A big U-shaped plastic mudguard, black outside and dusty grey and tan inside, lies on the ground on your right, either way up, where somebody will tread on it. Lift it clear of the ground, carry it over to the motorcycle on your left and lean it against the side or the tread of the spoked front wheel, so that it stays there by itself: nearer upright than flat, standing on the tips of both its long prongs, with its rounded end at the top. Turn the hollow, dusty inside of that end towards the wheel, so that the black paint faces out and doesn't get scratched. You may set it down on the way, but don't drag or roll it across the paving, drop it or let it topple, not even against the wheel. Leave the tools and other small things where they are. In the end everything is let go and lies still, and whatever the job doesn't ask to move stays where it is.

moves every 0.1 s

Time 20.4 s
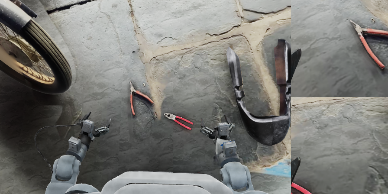C577 R548771288489556582599499514101e572697142 L418771290526557578595501468102e399690148

R504500503498500500500
R507499506495500499500
R515495514492500498500
R520492520489500498500e523518527
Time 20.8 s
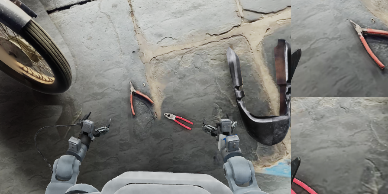C577 R552772289489566575599500514101e577699147 L418771290526557578595501468102e399690148

R526490526487500497500e530524539
R528489528486499496500
R528489529486500497500
R530494525482498495500e625438615
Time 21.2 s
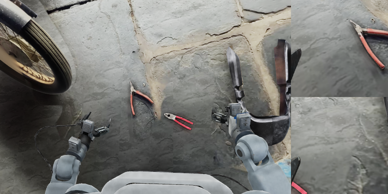C577 R561769298490578561599503513101e604698170 L418771290526557578595501468102e399690148

R534500524480498494500e597432617
R542503526479499492500e570430612
R545508528481500492500e543436598
R542511528484500493500e521449579
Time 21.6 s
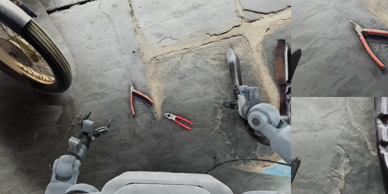C577 R572771306493592539599502514101e629676207 L418771290526557578595501468102e399690148

R534517523484500495500
R534518524484500495500e500451575
R537518525483500495500e493446579
R540517525484501495500e485440582
